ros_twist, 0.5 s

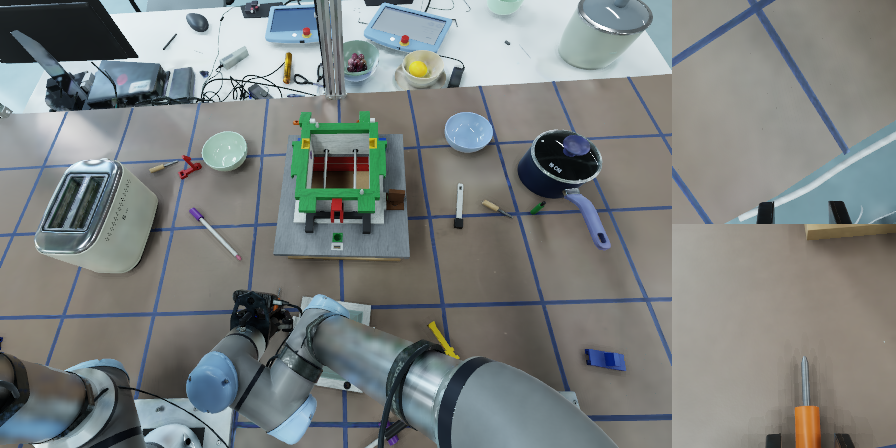R 314 166 19, 50 -6 -86, -14 -99 -1, 27. L -73 758 337, -1 0 -100, -50 -86 0, 28. Camera 182 -28 795, 41 4 -91, -2 -100 -6

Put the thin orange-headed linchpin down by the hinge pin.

right_twist: {linear: {x: -0.001, y: 0.000, z: -0.001}, angular: {x: 0.00, y: 0.00, z: 0.00}}
right_gripper: {position: 0.027}
left_twist: {linear: {x: 0.000, y: 0.000, z: 0.000}, angular: {x: 0.00, y: 0.00, z: 0.00}}
left_gripper: {position: 0.027}
